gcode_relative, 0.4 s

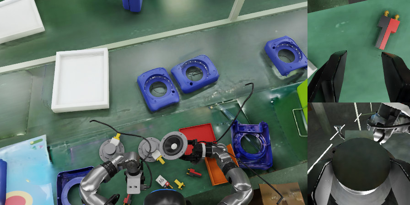R 282 -77 187, 9 99 6, -97 7 21, 52. L 162 106 85, -47 0 -88, 4 100 -2, 37. Camera 47 34 1167, 42 -2 -91, -6 -100 0

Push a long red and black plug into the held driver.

T1 G91 G1 X0.0 Y0.0 Z0.0 A0.0 B0.0 C0.0 S10.6
T2 G91 G1 X-2.6 Y14.6 Z-11.6 A0.0 B-1.9 C-8.9 S35.9
